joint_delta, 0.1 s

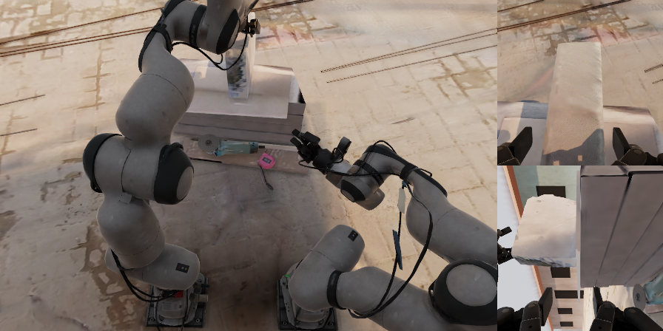R joints 47 -50 -73 -165 92 144 -70, 451 -179 314, 72 70 -1, -1 -1 -100, 50. L joints -13 10 -5 -87 9 131 -18, 725 26 524, 58 -8 -81, -8 -100 3, 89. Camera -140 -28 1172, 48 1 -88, 2 -100 0

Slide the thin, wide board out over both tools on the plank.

R544521473529454477537501 L551398515367324549609499
